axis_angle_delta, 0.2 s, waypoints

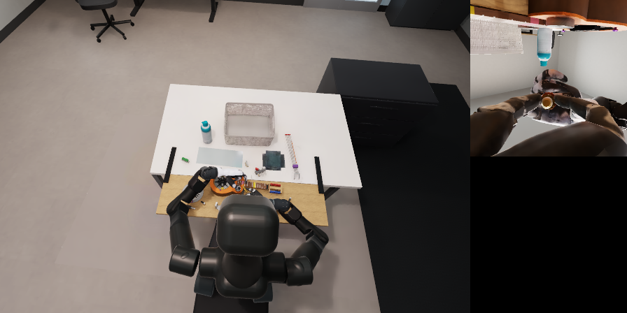R 402 -4 133, 80 59 -10, -60 80 -5, 12, tips -16 98 166, -15 137 176, -33 104 137, -39 104 115, -53 104 115. L 418 13 151, -70 -60 -39, 62 -78 8, 36, tips 42 105 149, 42 167 146, 50 116 106, 63 116 91, 86 113 82. Camera -88 29 1286, 52 3 -86, 8 -100 2

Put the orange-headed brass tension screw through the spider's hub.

right position: 0.0 0.0 0.1; rotation: 0.59 -0.77 0.24 0.5; gripper: 0.0; thumb: 0.0 0.0 0.0; index: 0.0 0.0 0.0
left gripper: 0.3; thumb: 0.0 0.5 -0.2; index: -0.1 -0.8 -0.1; little: 0.0 0.0 0.0
